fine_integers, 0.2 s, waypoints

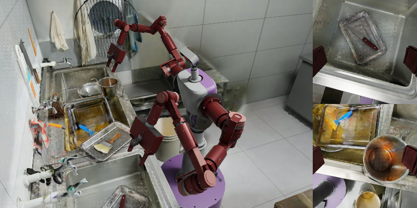R 492 -440 256, 46 9 -88, 21 -98 1, 92. L 536 366 193, 45 11 -88, 26 -97 1, 92. Base. Camera 694 1078 970, -28 -78 -56, -94 34 0
49169,-43966,25587,-29853,-3181,-7535,9200,53553,36632,19269,-29738,-3955,-7398,9200,0,0,0

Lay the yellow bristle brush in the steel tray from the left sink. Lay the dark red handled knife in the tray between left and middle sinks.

49157,-43953,25590,-29856,-3195,-7552,9200,53553,36628,19270,-29750,-3963,-7399,9200,963,224,7
